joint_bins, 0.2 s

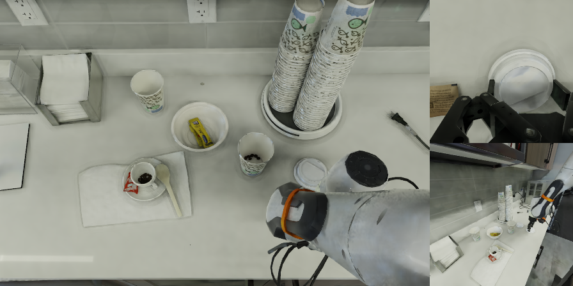R joints 2 19 -7 -144 8 164 -19, 462 -46 14, 0 0 -100, -14 99 0, 76. Camera 204 157 893, 44 7 -89, 14 -99 -1

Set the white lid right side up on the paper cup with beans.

128 128 128 128 128 128 128 103
